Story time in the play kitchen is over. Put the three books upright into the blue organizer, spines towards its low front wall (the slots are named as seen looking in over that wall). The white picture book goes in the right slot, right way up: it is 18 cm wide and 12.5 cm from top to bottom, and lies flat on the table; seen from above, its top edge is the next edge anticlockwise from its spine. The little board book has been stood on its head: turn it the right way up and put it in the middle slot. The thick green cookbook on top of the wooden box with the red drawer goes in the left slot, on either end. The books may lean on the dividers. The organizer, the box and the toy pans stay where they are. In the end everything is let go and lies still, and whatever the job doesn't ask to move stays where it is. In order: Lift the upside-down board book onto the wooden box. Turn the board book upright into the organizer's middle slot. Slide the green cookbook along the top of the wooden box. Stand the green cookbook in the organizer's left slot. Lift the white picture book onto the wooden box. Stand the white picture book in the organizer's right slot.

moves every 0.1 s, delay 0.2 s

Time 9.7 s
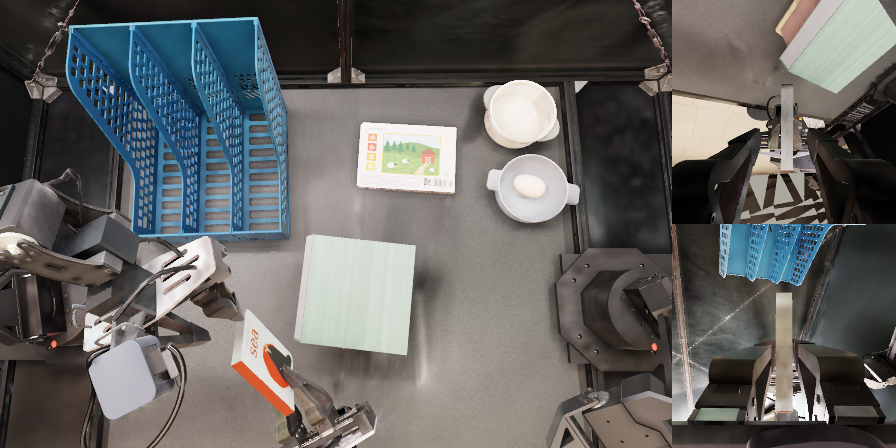C580 R477635226449493586585479549012 L465621239542582461584480550040

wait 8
L502503498
L504505495
L508511491
L510517487
L511520486500500501493
L511520485500500501493
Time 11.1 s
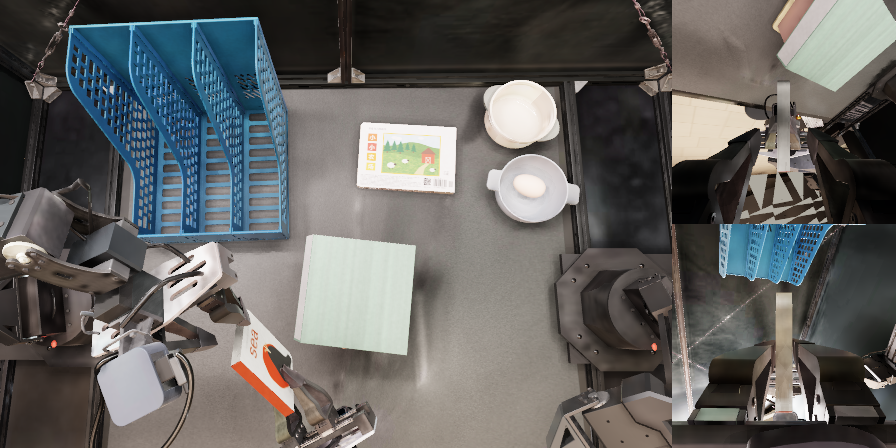C580 R477635226449493586585479549012 L468623237543581461584479550040

L508519488500501501495
L506515491
L502511495
L499507497
L499505498
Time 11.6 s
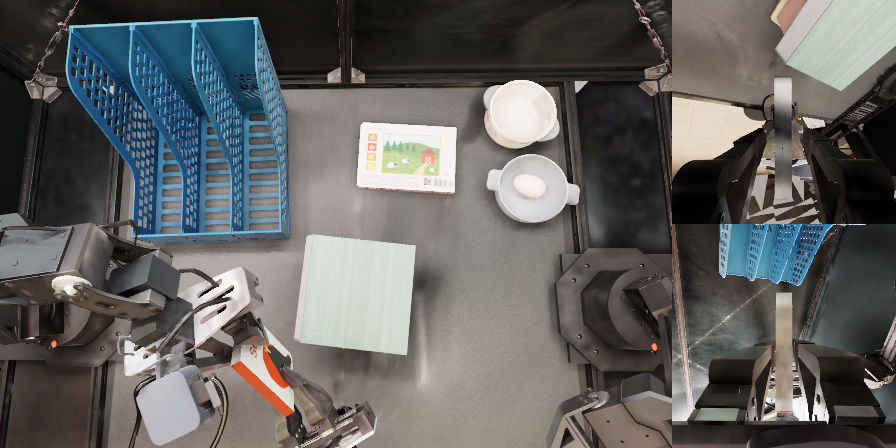C580 R477635226449493586585479549012 L472628232543581461584479550033

L499505499
L498505499500500501467
L498504499500500501467
L498503500501500501482
L499501500500500501488
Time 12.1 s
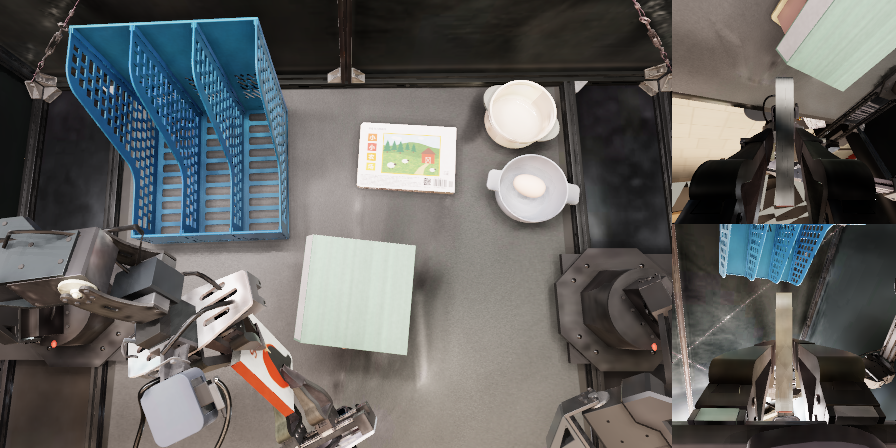C580 R477635226449493586585479549012 L472629232543581461584479550012

L498502499500500501488
L499502500500500500488
hold
hold
hold
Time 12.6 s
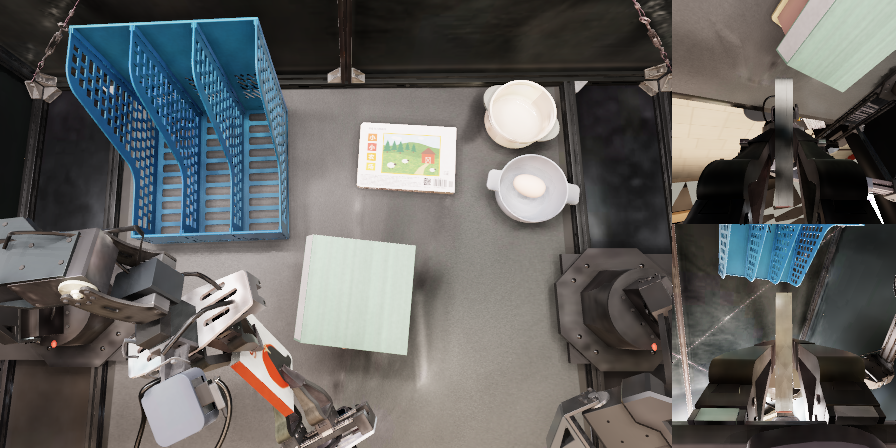C580 R477636226449493586585479549012 L472629232543581461584479550012

hold
R500500500501500501531
R500499500501500501531
R500501500500500500523
R500504500499500499506 L501497500
R500503500 L501497501
R499503500 L501498500
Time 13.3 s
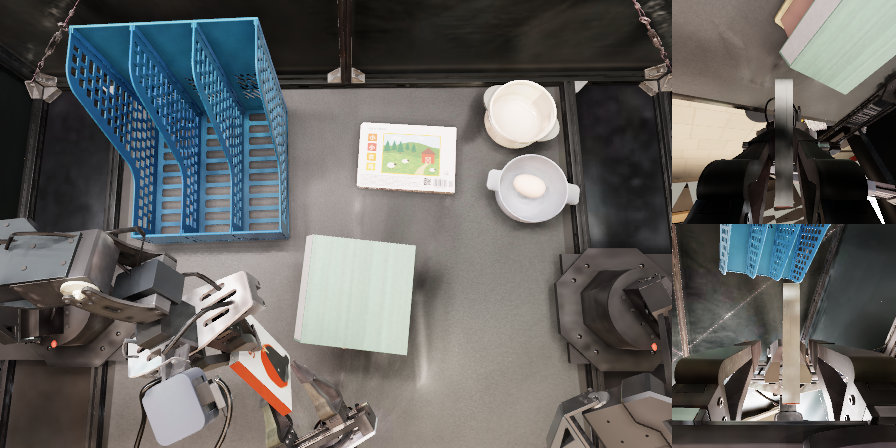C580 R477635226449492586585479548042 L471630232542582461584480550012

L501498500
R502502496 L501498500
R505503492 L501498500
R509501484499499500500 L501498500
R514501475497499499500 L501498500
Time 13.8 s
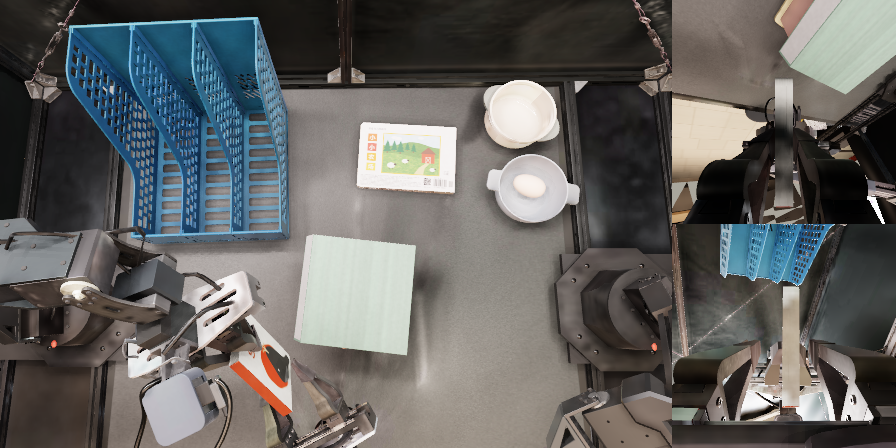C580 R478635227450493586585479548042 L471630232542582461584480550012

R518498471491498497513 L499501504503501499490
R519494473486498495513 L497504507506501499490
R517489486478500494515 L492512517512503499490
R514487496473501493509 L486519525516504499490
R511489512469504492506 L479525536522505500490
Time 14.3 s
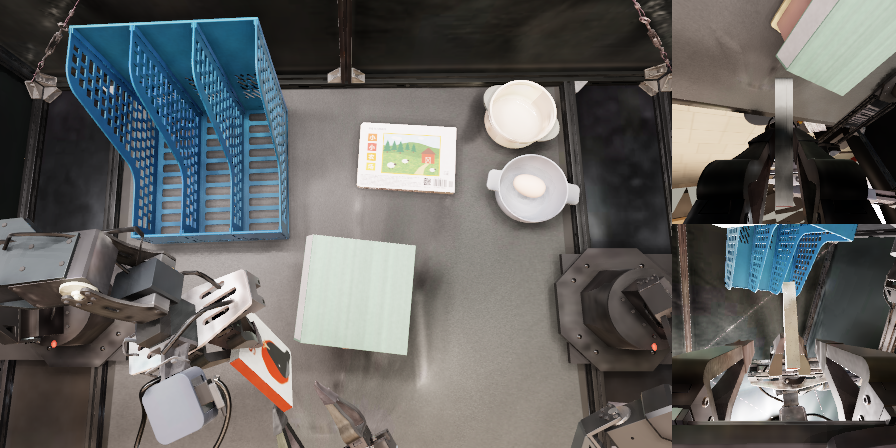C580 R484635218449509586584483552058 L471631234543584466585475547012

R508491522468506492500 L475528545525505502490
R503494537468509494500 L471528555527504505490
R501498545468512495500 L469528559527503507490
R499502553468514496500 L467525562526502510490
R499504556469515497500 L466524562525502513490
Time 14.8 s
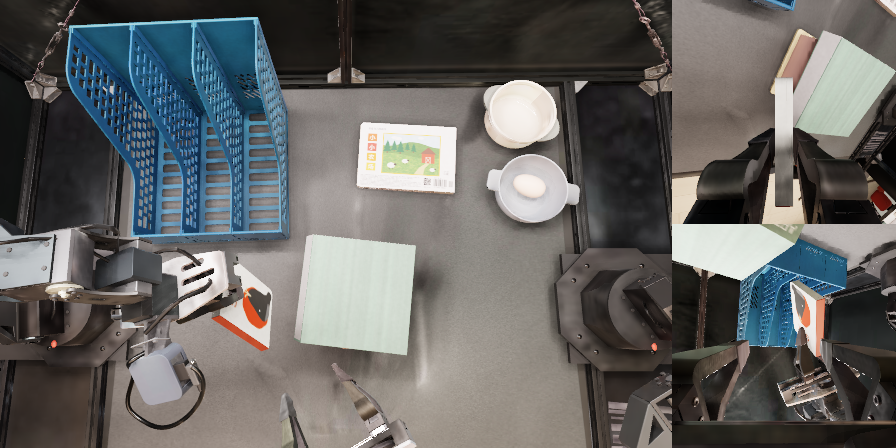C580 R488631229461553575588498547062 L460641253539592494589464527012

R499508559470515498500 L465522560522502517490
R499511560470515499500 L465519559521503519490
R501516559469515500500 L467519553518503522490
R502520556468515500500 L470519548515504523490
R506525549468513500500 L475524538511504521490
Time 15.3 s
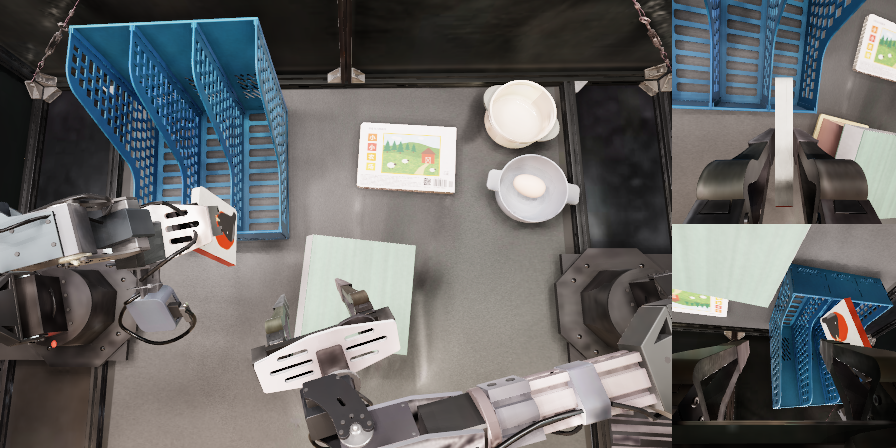C580 R488635257479584550597511522062 L447649278519595524597478511012

R508528543467512500500 L480527530509503518490
R513533531466510499500 L486535519506502512490
R517539523465509497500 L490541512503501508490
R521543508465507495500 L493545507502500505490
R525545499465505493500 L493546504501499504490
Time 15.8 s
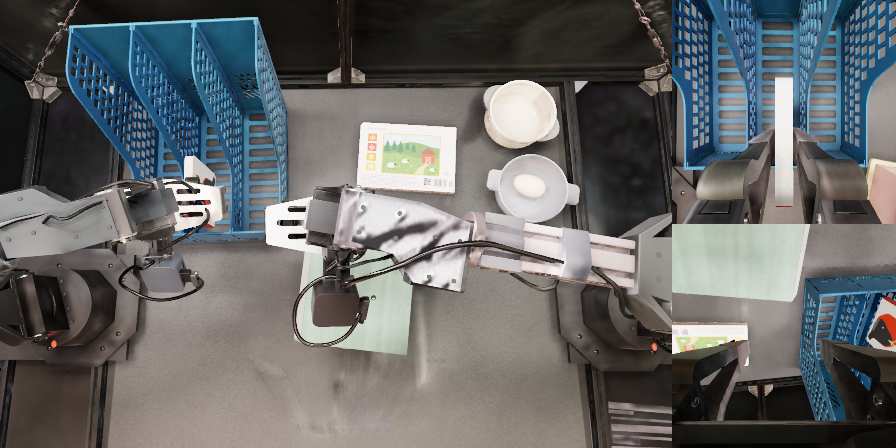C580 R493645277485599508599515498062 L441660289501594534600497504012

R525542491467504493500 L494541503
R523538486470503493500 L494537502
R517529485477502494500 L493528503
R513522487483501495500 L493521502
R507515489490500496500 L493514502
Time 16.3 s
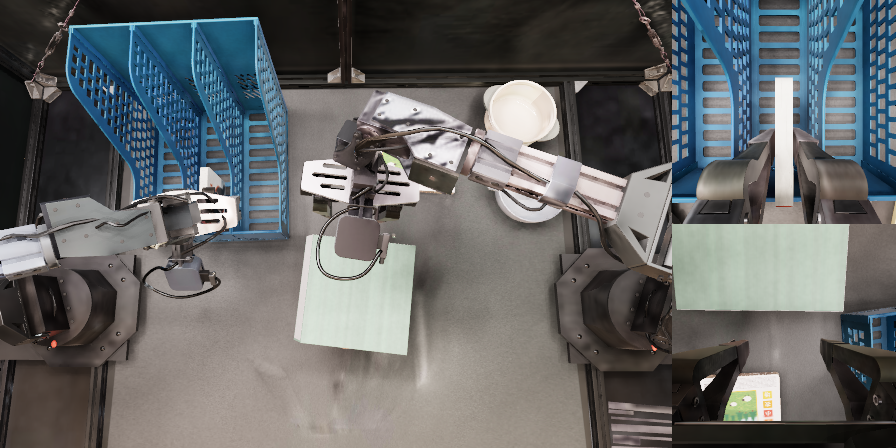C580 R503660278492594468599504488062 L441676289500594534600499504012

R503511492494500498500 L493511503
R501508493496500498500 L493508503
R501508494496500499500 L493507502
R501507496496500499500 L492507501
R500507496497500499500 L492507501
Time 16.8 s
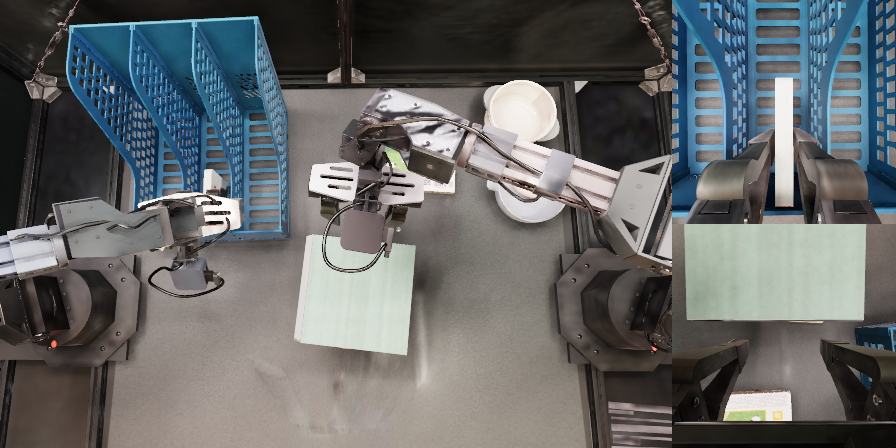C580 R504661276494592462599502488062 L441678289500594535600498504012

R500506497 L492507501
R501504498 L492507502
R500502498 L492506502
L492507501
L492507501
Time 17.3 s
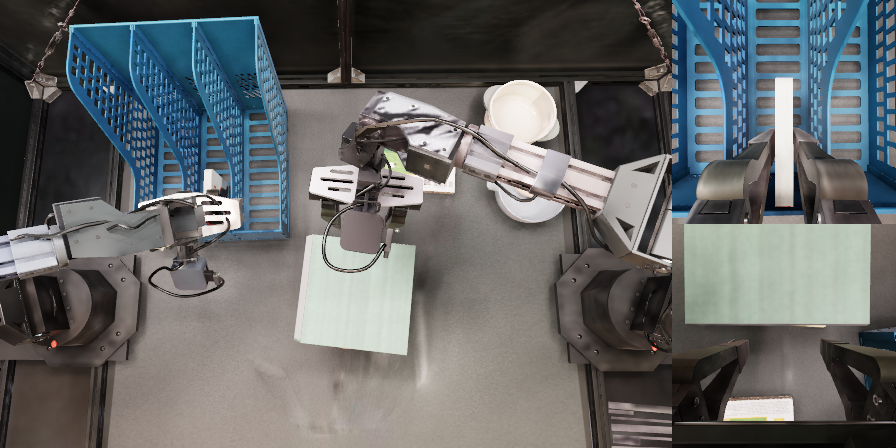C580 R504663275495591459599500488062 L441678289500594535600498504012

L492507501
L492507501
L496503501500500501490
L499500501
L499500501500500500520
L499501500500500500520
L499500501500500500515
L497500502
L497500502
L497500503
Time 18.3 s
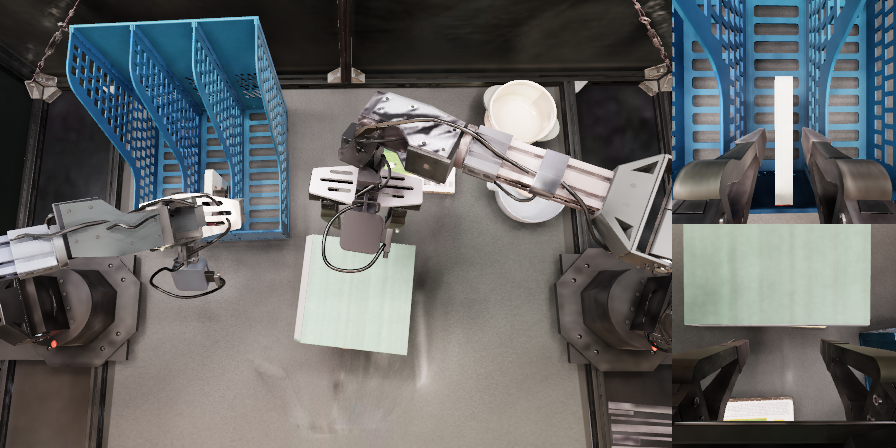C580 R504663275495591459599500488062 L442678289501594534600497505031

L497500502
R500499498 L498496502
R500500495 L498492500
R499500489 L499482500
R498499483 L501474500
R496497477 L502470494502501499508
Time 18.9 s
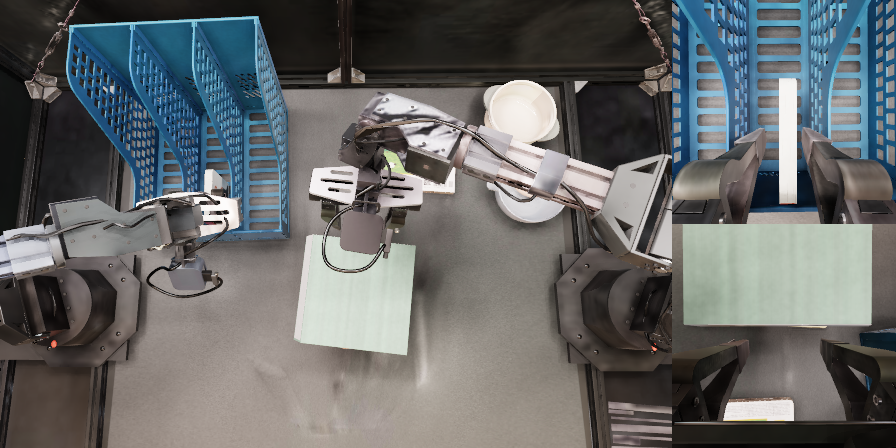C580 R504664275495591459599500487062 L441676289500594535600498504031

R496495475 L503471487503502499508
R496493475 L505479474505504499519
R496493474 L505488466506505498515
R496493474 L504497459508506497517
R497494474 L500505457510507497510
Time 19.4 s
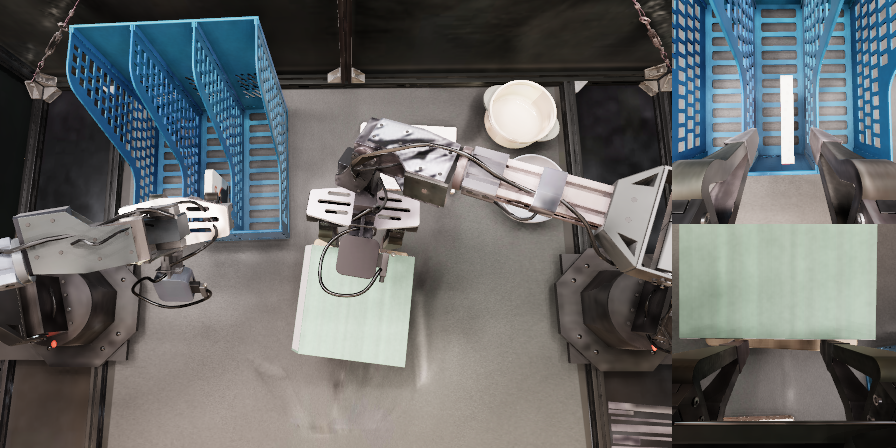C580 R503665266496591459599499487062 L442665283503592540600496502052

R497494477 L498508459511506496506
R497494479 L498508462512506494500
R498493487 L497506468513504492500
R499492492 L497505471515503489500
R500485501 L497503476516501486500
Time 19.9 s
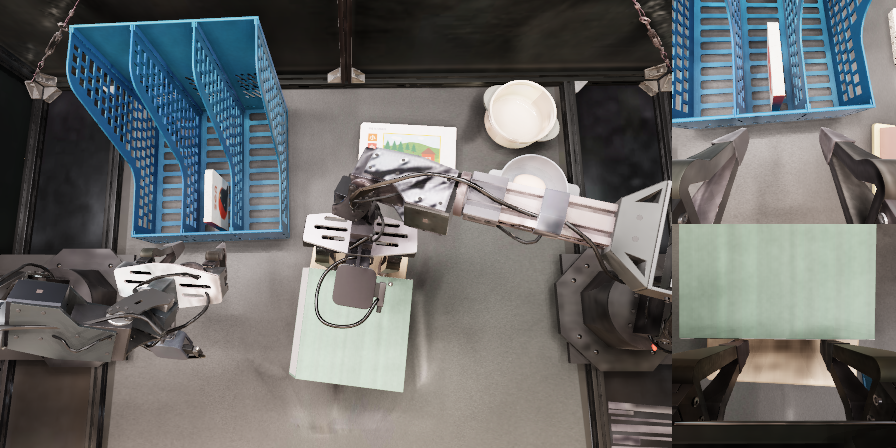C580 R502665259496591459599499488062 L442666265515583553599486494062

R500478507 L498501479518500483500
R503475518500504500500 L503499482520498480500
R505476528499509500500 L507497483521496477500
R512488541498519498500 L513496483520496476500
R516499548497526497500 L518495482520496475500
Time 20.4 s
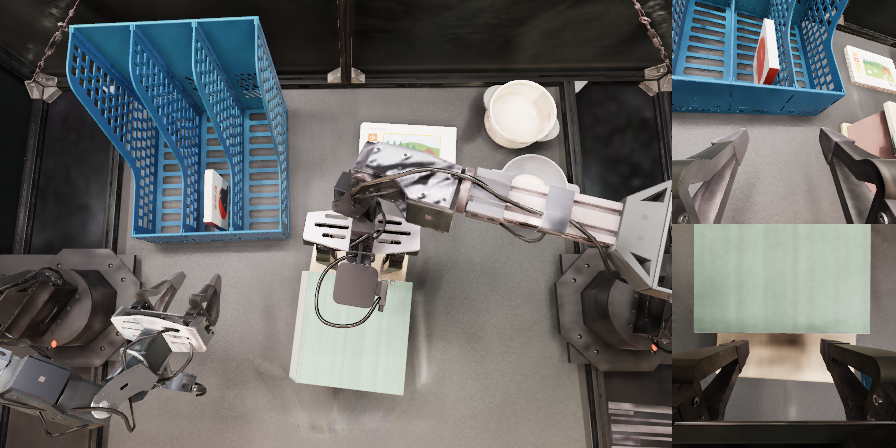C580 R504660262496591458599497485062 L443666256533560573590458493062

R521510551496531496500 L526495477517495473500
R523515551495533496500 L533494470514496470500
R524517551494534496500 L538495464510496468500
R524518551494535496500 L541496458507496467500
R524519552494535497500 L543498455502497467500
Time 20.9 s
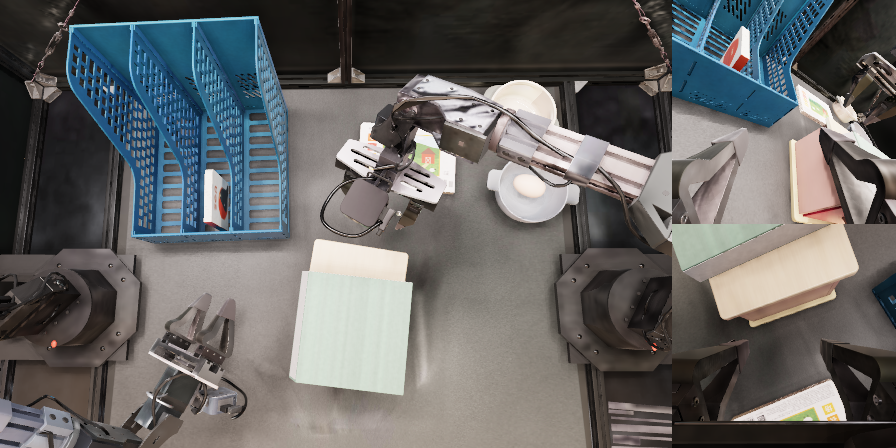C580 R513666284484588456582487444062 L454664246543525587566426488062

R523519552494534497500 L544499453499497467500
R524521553494534497500 L543500452496498468500
R524523552493534498500 L541499452495498469500
R524524551493533498500 L536499457494499472500
R524523551493532499500 L531498461494499475500
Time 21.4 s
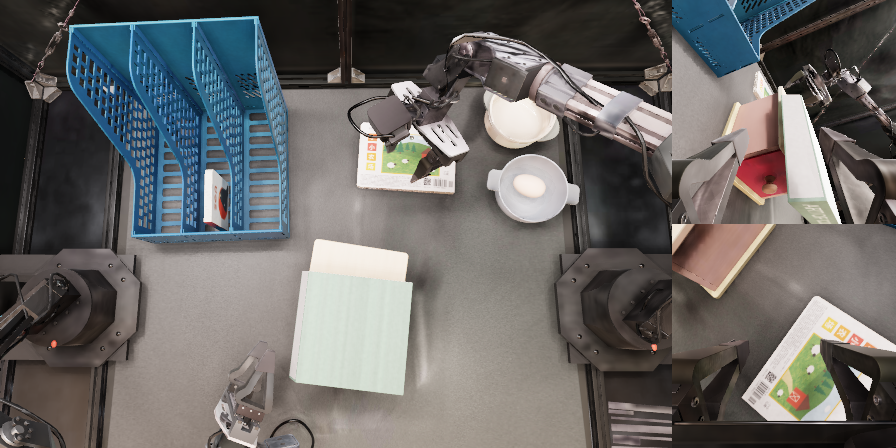C580 R524675307466586462542477412062 L473665227544506590525404494062

R518519539495525499500 L522497471495500481500
R513514528496518500500 L516497478496500486500
R505507513498509500500 L508496487498501491500
R501502505499504500500 L504495491499501494500
L501495494500501496500
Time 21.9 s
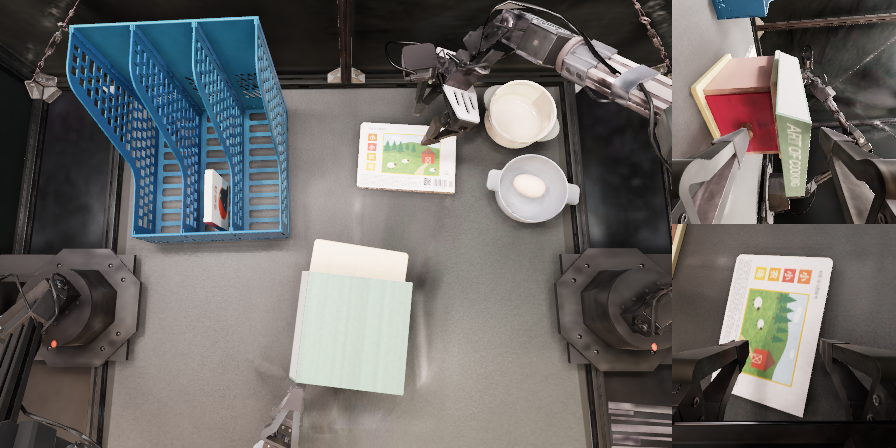C580 R532683323455584470509471405062 L482666217542501591503400500062

L500495495500501496500
L500495495499502496500
L500495495499502496500
L500495496
L500496498
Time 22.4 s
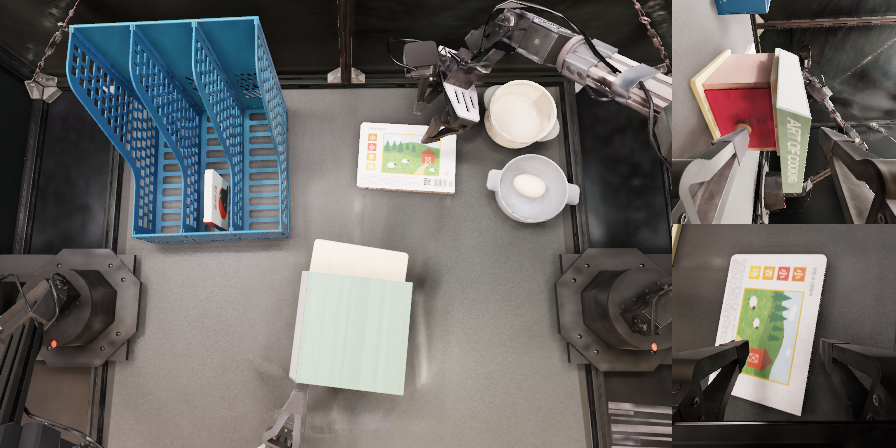C580 R532683323455584470508470405062 L483666216543500590501400500062

L500496499
L500497500
L500497499
L500498500
hold
hold
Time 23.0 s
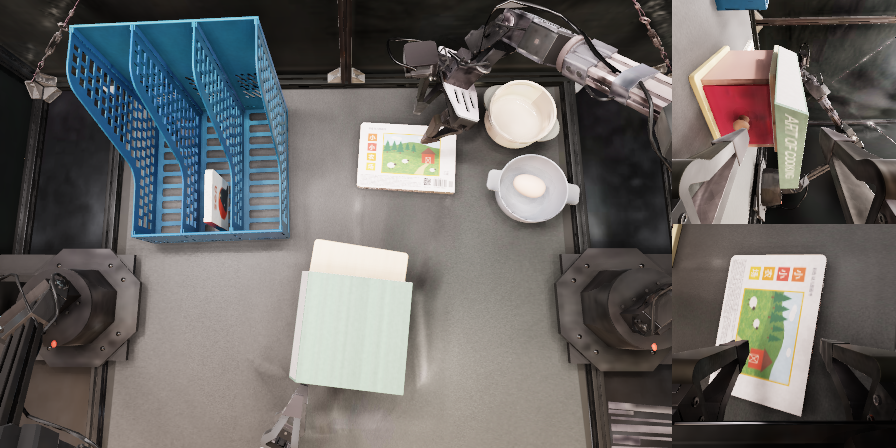C580 R532683323455584470508470405062 L483666215544500590499400500062

hold
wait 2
L502500505
L504500509
L508500517
L511501525
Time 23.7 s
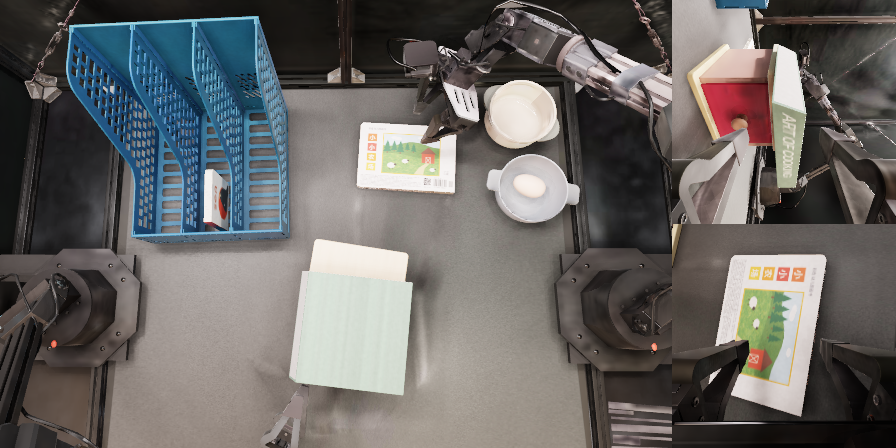C580 R532683323455584470508470405062 L483665215545500589498400501062

L513500530
L513500530
L511501525
L508502520
L504501512
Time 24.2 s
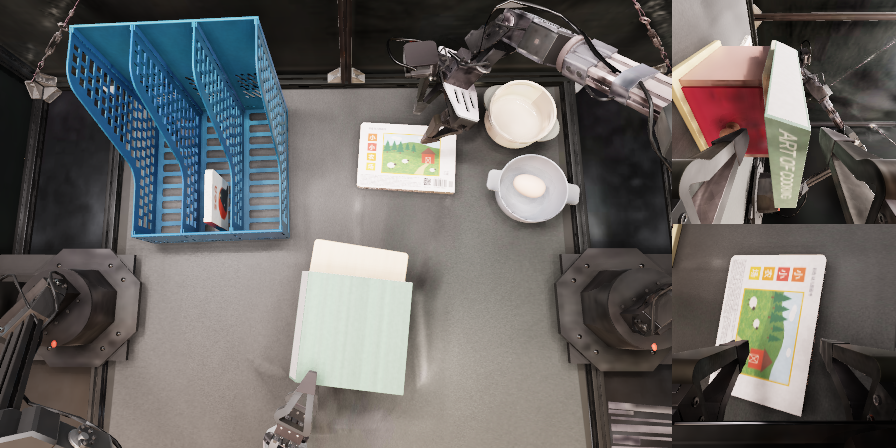C580 R532683323455584470508470405062 L488665224545501590498400501062

L501501507
L500501504
L500501504
L500502504501499501460
L499502504501499501460
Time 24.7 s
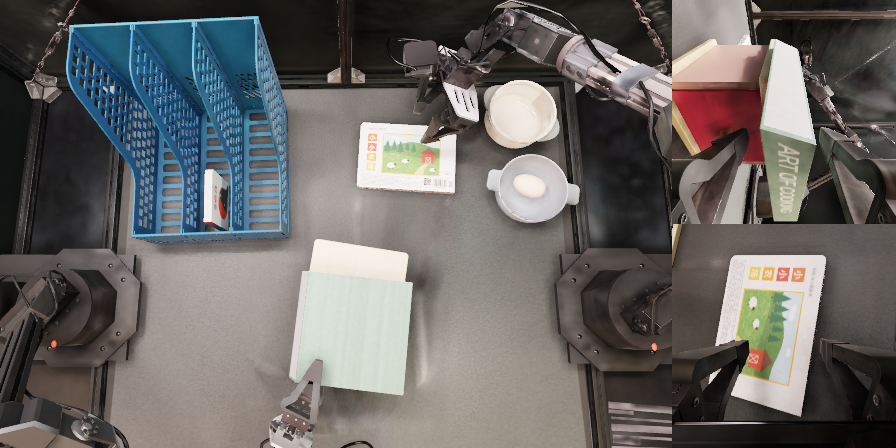C580 R532683323455584470508470405062 L490665227545500589498400501062

L500501504501499501460
L499502503501500501470
L499502502501499501472
L500501501500499501473
L500501501500499501474
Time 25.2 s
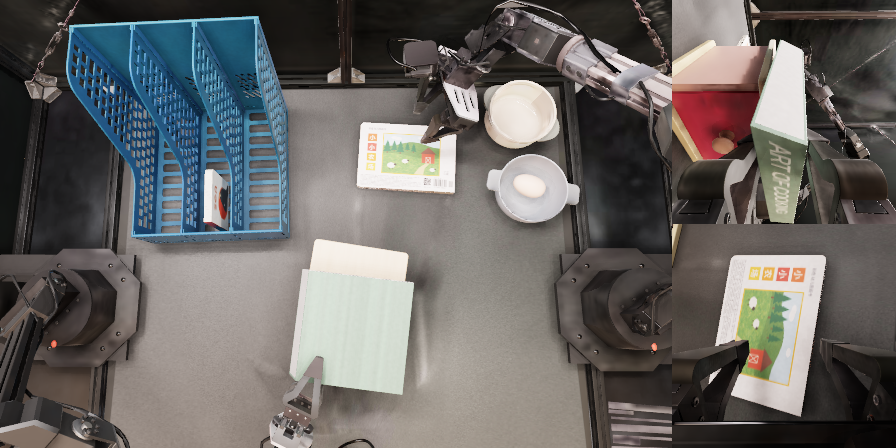C580 R532683323455584470508470405062 L489665227545500589499400501027

L500501501500500501474
L500498501
L500494501
L496487503500499502490
L493479504501499504490
L485470506502500508490
L477467509502500513490
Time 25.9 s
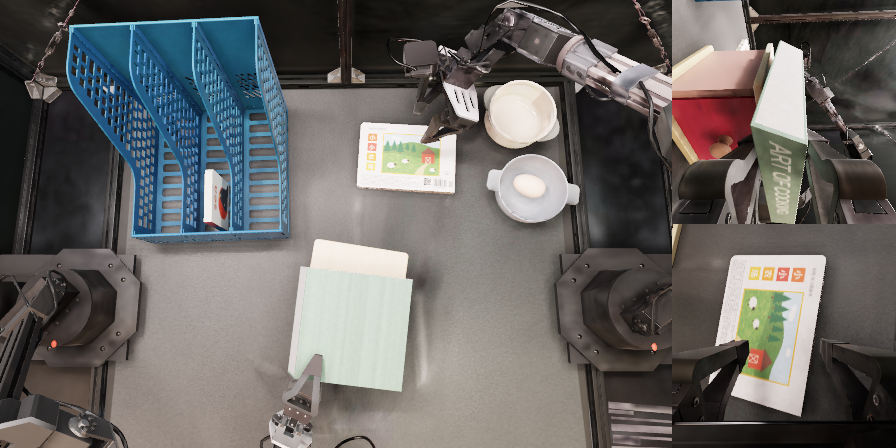C580 R532683323455584470508470405062 L488662229543501590503400500027

L467465514502499518490
L460465516502499521490
L456465518501499522490
L454466520501500523490
L452469524500500524490
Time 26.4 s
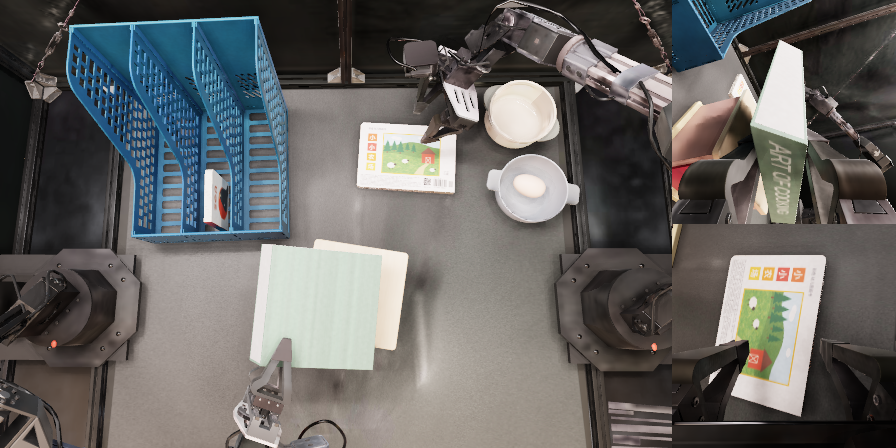C580 R532683323455584470508470405062 L474647237537510592532405497026

L451471526499500524490
L452475527498500524490
L452478527497500524490
L454485526497501524490
L456489526497501524490
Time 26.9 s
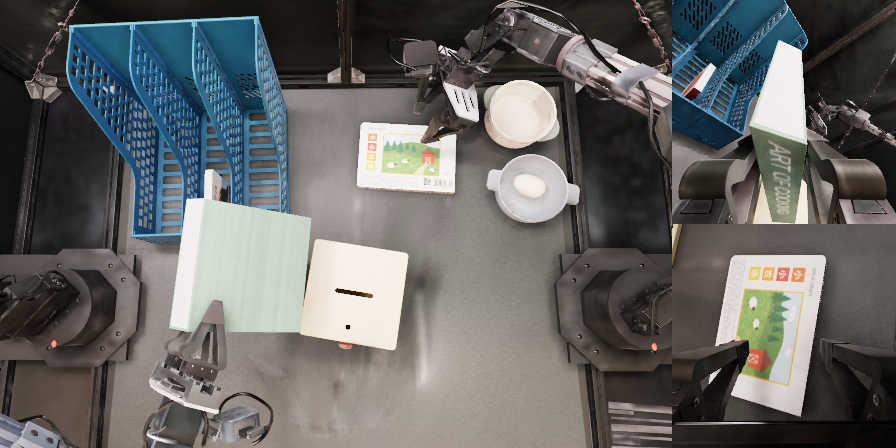C580 R532683323455584470508470405062 L452634250528526592566425501026

L459496524499500524490
L461500523500500525490
L465505521501500526490
L468508518502500526490
L471511516505500526490
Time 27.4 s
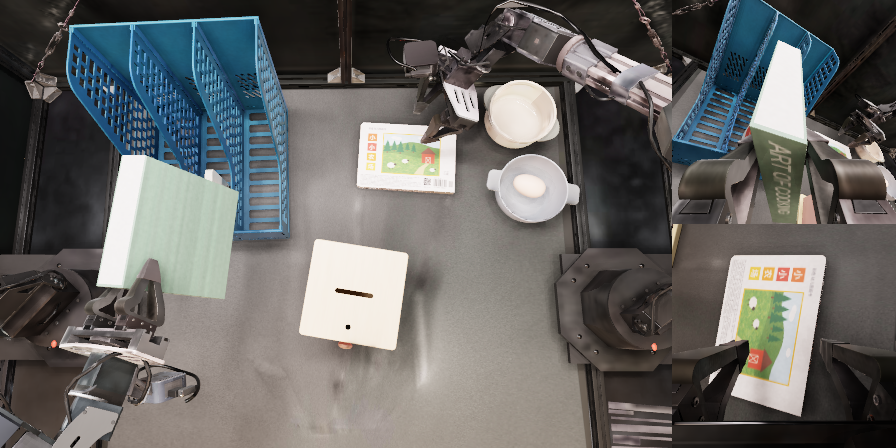C580 R532683323455584470508470405062 L433631262515538591589455504027

L475513514506500526490
L480513510506500524490
L483512508506500521490
L489509505506500516490
L493507503505500512490
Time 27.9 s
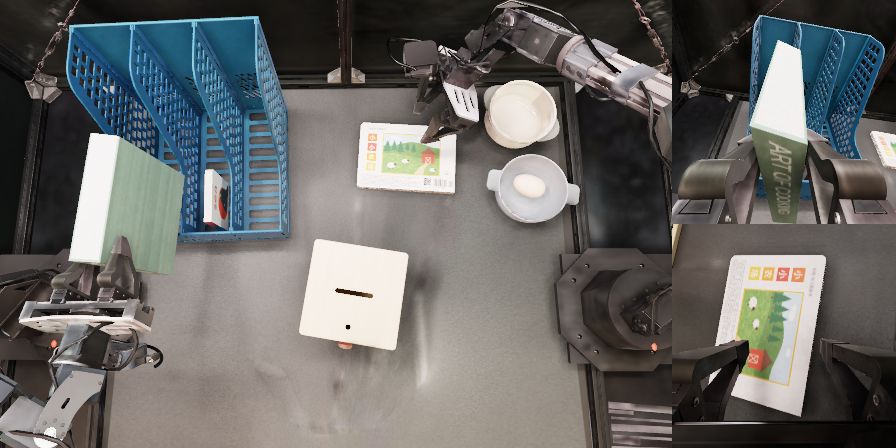C580 R532683323455584470508470405062 L421635268501537593599488504027

L498504500504501508490
L501503499503501506490
L502502498502501504490
L503502498502501504490
L503502498502501504490
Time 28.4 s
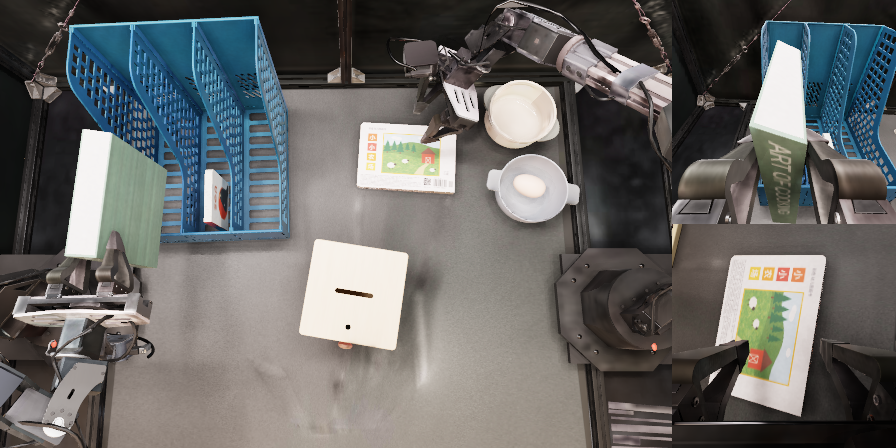C580 R532683323455584470508470405062 L419637270498535594600495504027

L503502498503501503490
L502501499502501502490
hold
L502500499
hold
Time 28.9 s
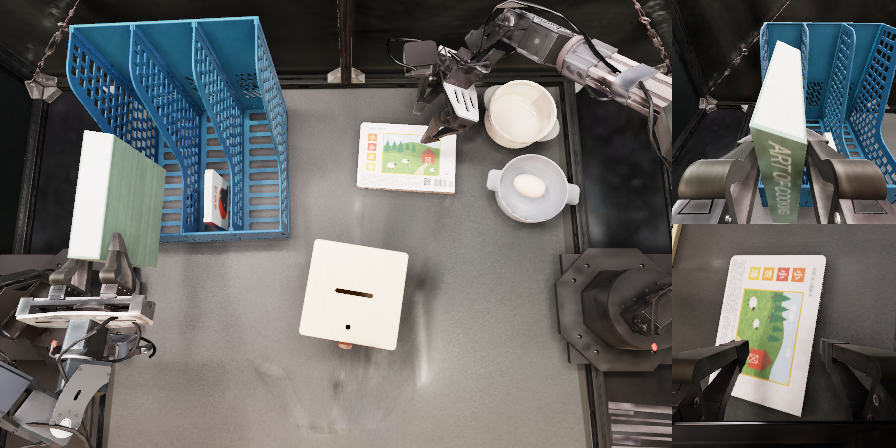C580 R532683323455584470508470405062 L419637269497533594600498504027

hold
hold
hold
L500500507
L499500513500499500490
L497500528499497500490
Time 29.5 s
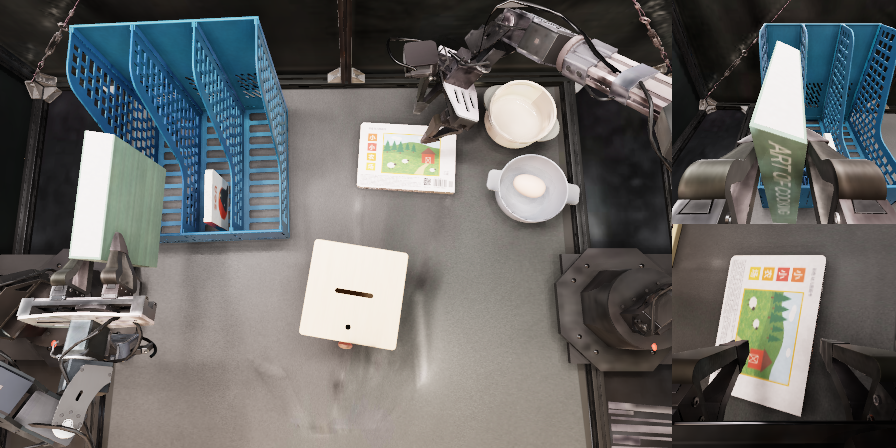C580 R532683323455584470508470405062 L420637270498532595600499503027

L496499540499495500490
L495506544499495500490
L495513541499496499490
L497526528
L499535517
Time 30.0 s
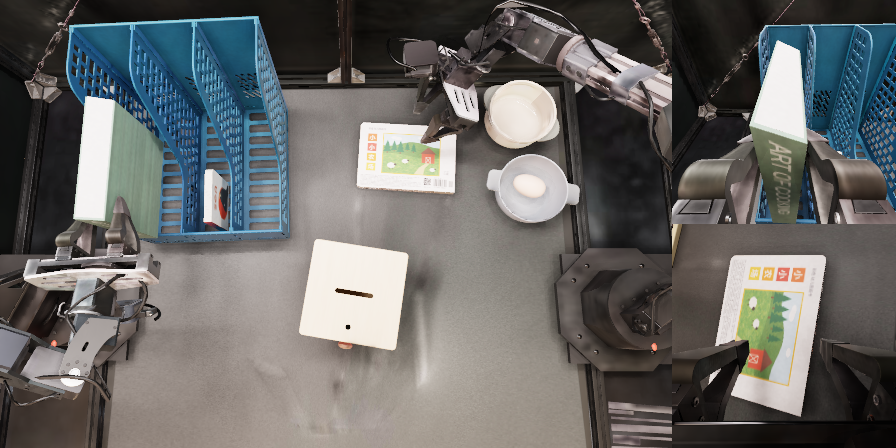C580 R532683323455584470508470405062 L418639285492534594600500508027

L500543508
L500546503
L499542502
L499537501
L498528501
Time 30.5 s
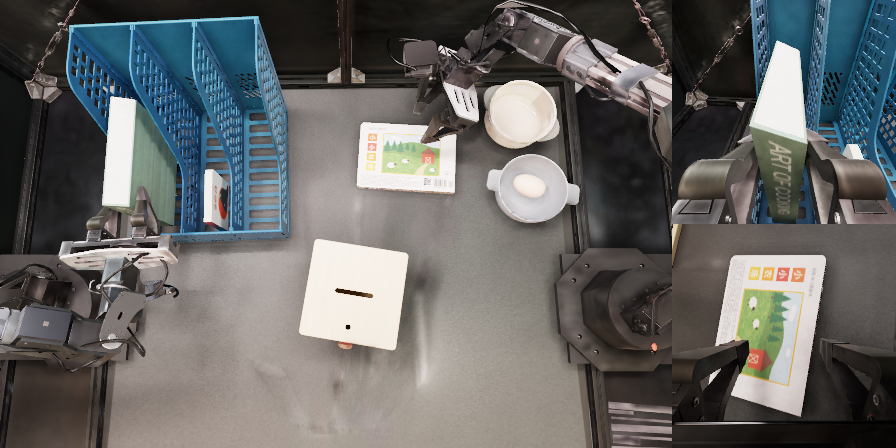C580 R532683323455584470508470405062 L418657289493534594600499508027

L497521501
L498513501
L497509501
L496507500
L495507500498497500490
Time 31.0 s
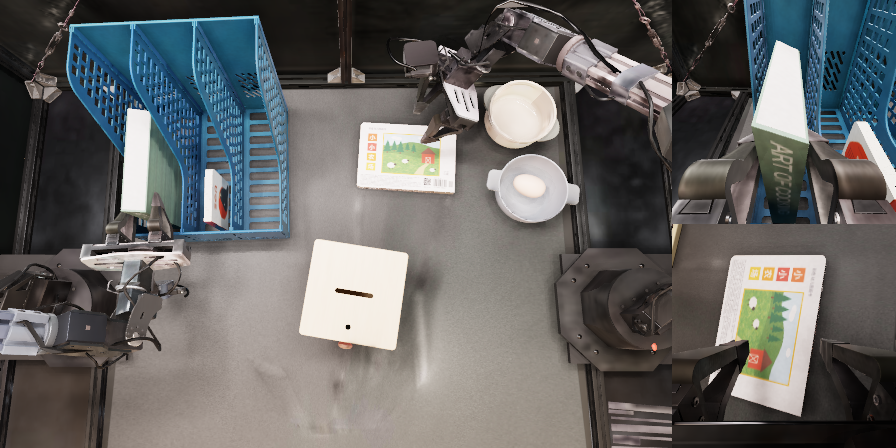C580 R532683323455584470508470405062 L419664289494532594600500507026

L496507500498497500490
L495507500497497499490
L495506499497497499490
L495507499497497499490
L494507499497497499490
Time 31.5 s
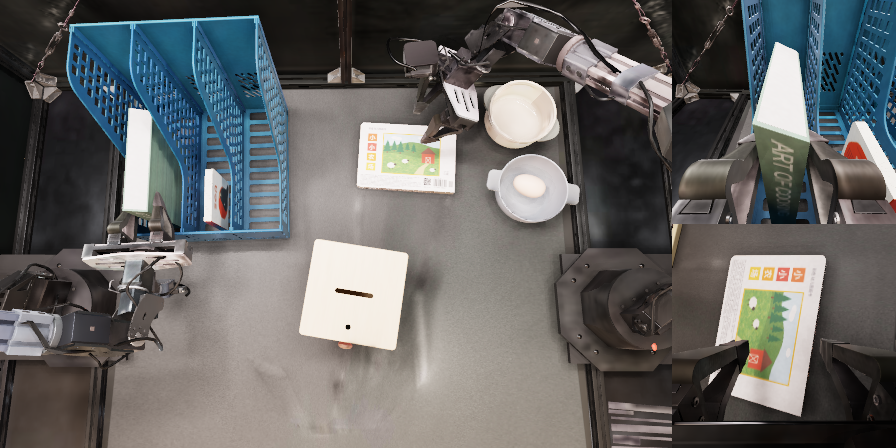C580 R532683323455584470508470405062 L419664289494531595600500507026

L494507500497497499490
L495506499497497499490
L494507499497497499490
L494506500497497499490
L497503500498498500523
L500501500500500500523
L500498496500500500518
L500495491
L501490481
L503486473
L512486466497498494500
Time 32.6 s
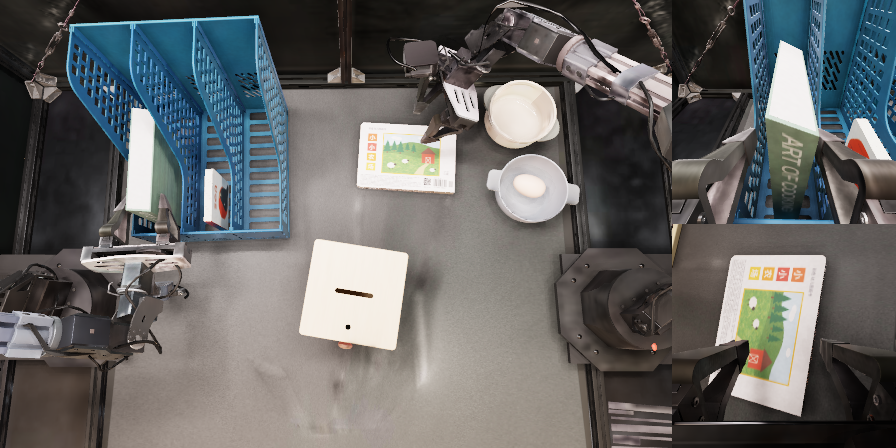C580 R532683323455584470508470405062 L419663287493531595600501507048

L518487463494496491500
L530493466488493485509
L540497470485491480509
L550500477482489475507
L555501482480487472500
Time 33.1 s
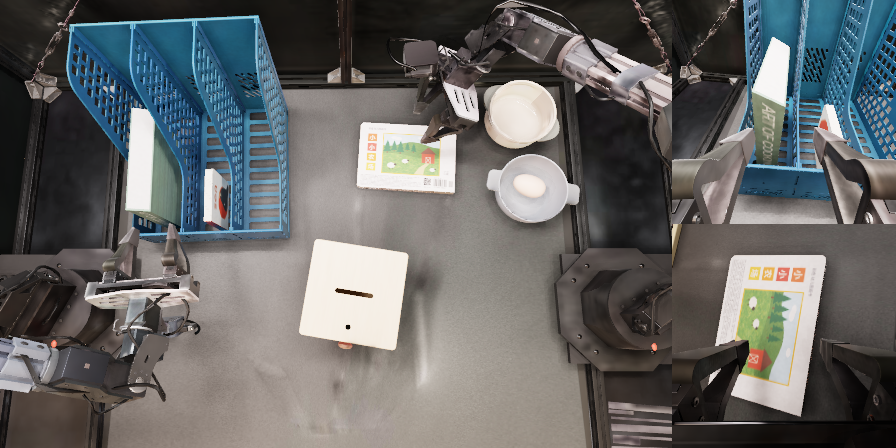C580 R532683323455584470508470405062 L429660272494542591599488512056

L559498489479485470500
L561495493479485470500
L563492499480484470500
L565489503481483469500
L567488509481482469500
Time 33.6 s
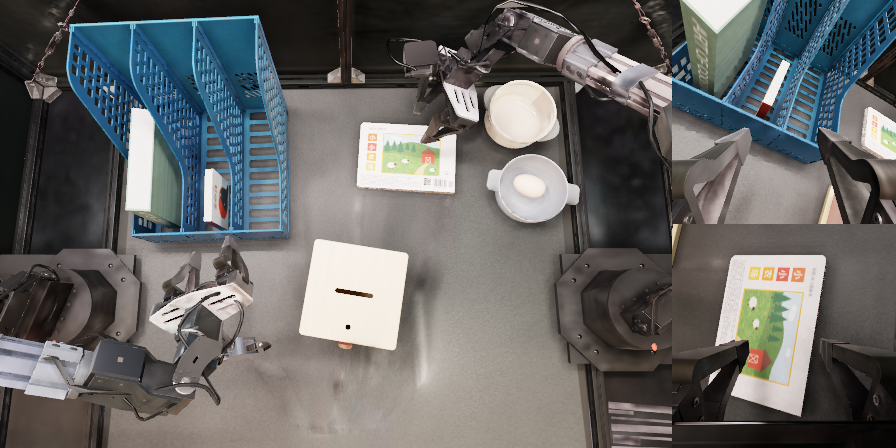C580 R532683323455584470508470405062 L453660267500567574582458539058

L568486514481482469500
L569487521482482470500
L570489525482482471500
L568494530483482473500
L567496534483482474500
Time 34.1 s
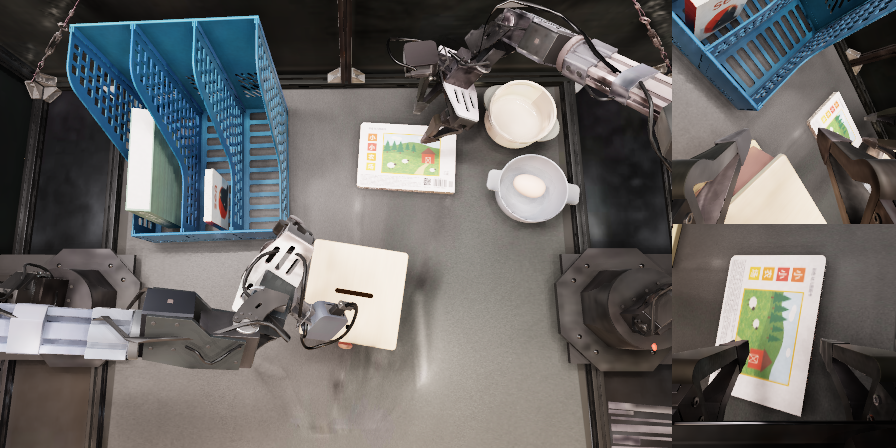C580 R532683323455584470508470405062 L481659274513582556547446569058

L565503536484483477500
L563508538485484478500
L558516538485485481500
L555520537486486482500
L547523533488488485500
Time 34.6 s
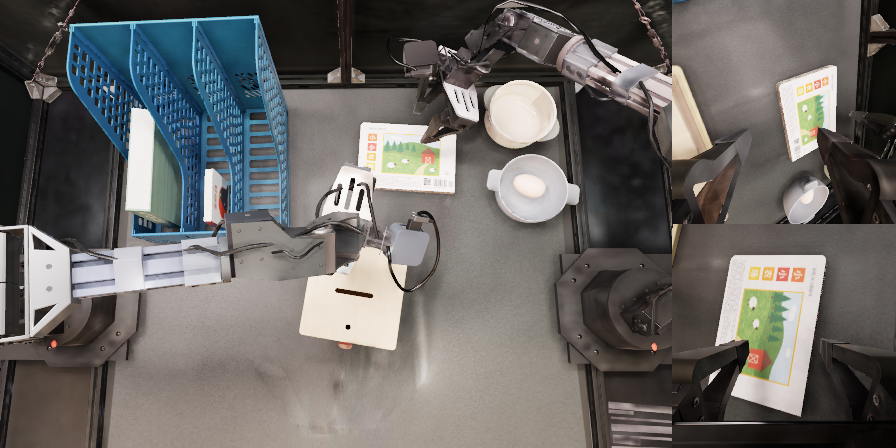C580 R532683323455584470508470405062 L507668289523588540514456588058

L541524529490489487500
L532517520492492488500
L524512514495495490500
L517500508498497491500
L513493505499498493500
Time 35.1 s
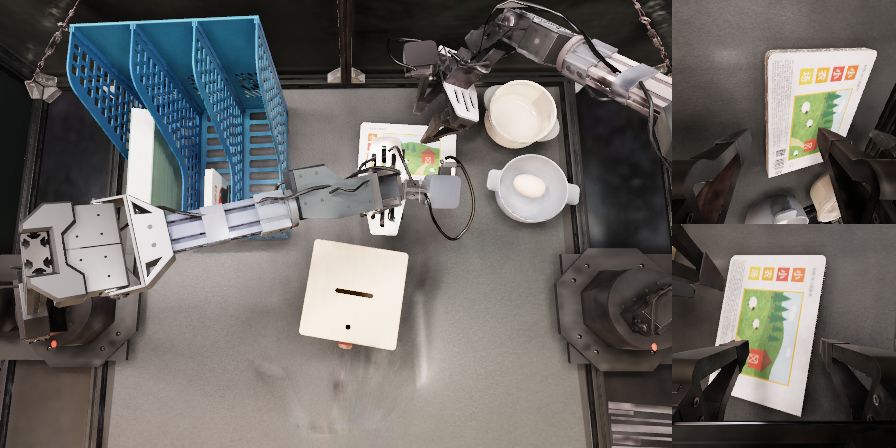C580 R532683323455584470508470405062 L520687300527591531498468595058

L511485503500498493500
L509482503500498494500
L510479503500498493500
L509479503500498494500
L509480503500499494500
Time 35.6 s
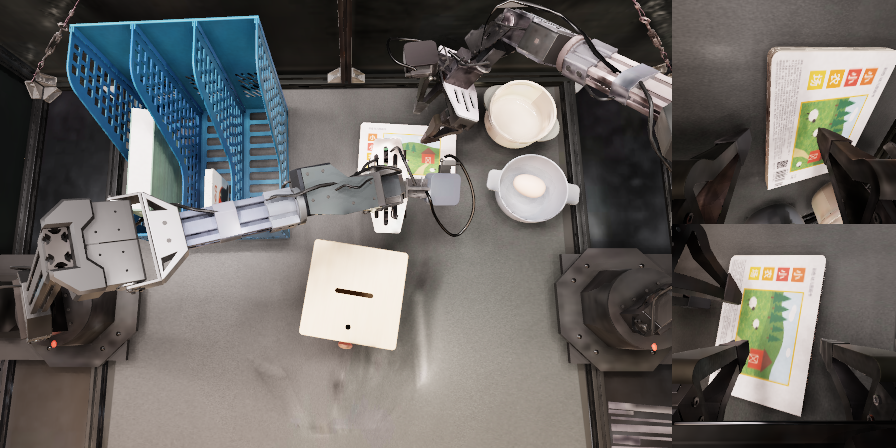C580 R532683323455584470508470405062 L521690300528591531497469595058

L509479503500499494500
L508481503500499495500
L506483503500499496500
L503487503501499497500
L502490501
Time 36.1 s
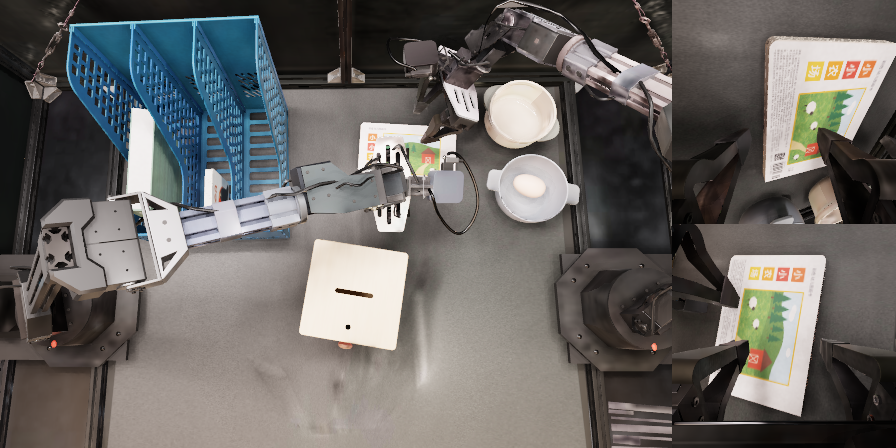C580 R532683323455584470508470405062 L523687300531590531495469595058

L501495500
L500498500
hold
hold
hold
